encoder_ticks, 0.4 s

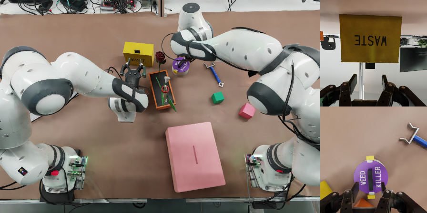R joints 56 37 -24 -92 18 126 66, 547 -107 119, 0 -1 -100, -60 -80 0, 48. L joints -42 32 -11 -135 134 94 12, 516 159 152, 100 -9 1, 9 100 -3, 56. Camera -77 22 1045, 34 0 -94, -1 -100 0
2690,2473,1774,1000,2248,3486,2793,48,1569,2413,1919,511,3573,3116,2183,56

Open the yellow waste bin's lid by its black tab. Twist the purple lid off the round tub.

2682,2474,1783,1002,2248,3491,2797,48,1569,2438,1943,523,3623,3105,2178,56
